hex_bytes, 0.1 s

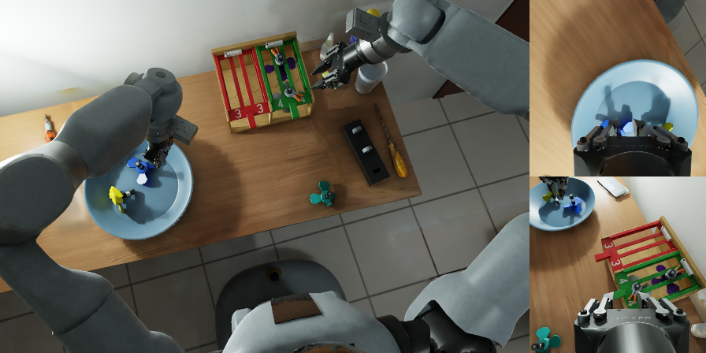R 118 842 434, -50 86 5, 11 0 99, 36. L -272 974 264, -20 96 -19, -40 -25 -88, 23. Camera 1109, 0 97 23, 100 0 0

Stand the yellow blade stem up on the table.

800800800800800800A577508F68A177E715899C86
